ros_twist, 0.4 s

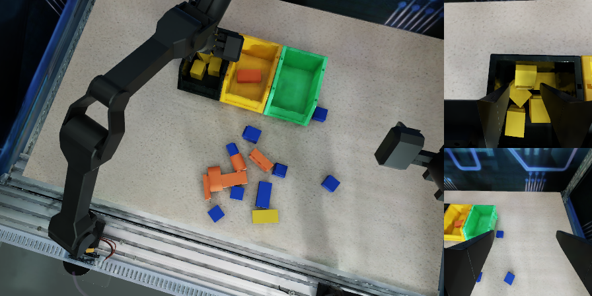R 352 -302 289, 75 3 -66, 2 -100 -2, 86. L 548 143 76, 49 3 -87, 0 -100 -3, 41. Camera 150 0 750, 19 5 -98, 26 -97 0

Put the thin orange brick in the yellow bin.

right_twist: {linear: {x: 0.000, y: 0.000, z: 0.000}, angular: {x: 0.00, y: 0.00, z: 0.00}}
right_gripper: {position: 0.086}
left_twist: {linear: {x: -0.120, y: -0.033, z: 0.133}, angular: {x: -0.09, y: 0.30, z: 0.21}}
left_gripper: {position: 0.028}
